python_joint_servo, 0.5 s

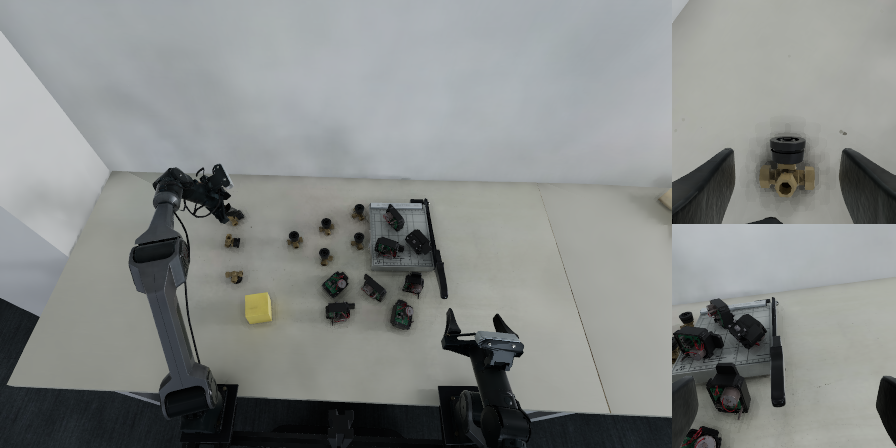R joints -4 1 1 14 19 -6, 179 -293 150, 96 0 -28, -4 -99 -13, 99. L joints 15 137 -114 -33 61 89, 533 340 53, 33 -38 -86, -85 -52 -10, 58. Camera -94 -2 937, 54 2 -84, 4 -100 0
right.servo_j([-0.075, 0.023, 0.016, 0.242, 0.336, -0.110])
right.gripper.move(0.099)
left.servo_j([0.255, 2.384, -1.983, -0.573, 1.072, 1.562])
left.gripper.move(0.058)

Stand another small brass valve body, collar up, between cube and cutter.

left.servo_j([0.234, 2.460, -1.992, -0.590, 1.009, 1.584])
